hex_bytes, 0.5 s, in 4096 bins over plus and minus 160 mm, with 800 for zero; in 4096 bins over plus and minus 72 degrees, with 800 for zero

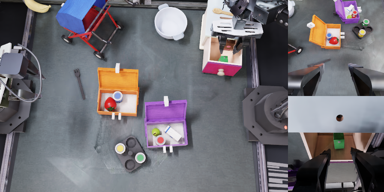R 289 830 381, -1 97 -25, 100 0 -6, 35. L -270 676 209, 62 78 -1, -2 1 -100, 42. Camera 939, 1 97 26, 100 -1 0

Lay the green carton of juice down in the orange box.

7CA8149BF7F67FD7DF6DD80080080080080080054F
